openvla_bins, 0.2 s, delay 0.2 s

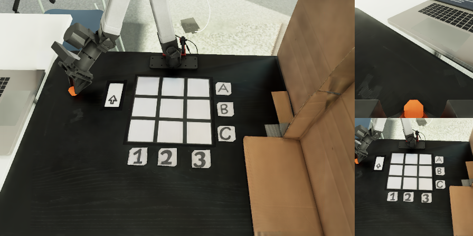R -386 -109 849, -63 76 15, -67 -63 38, 26. Camera 699, 1 -51 -86

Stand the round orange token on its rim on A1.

133 122 120 143 136 111 0
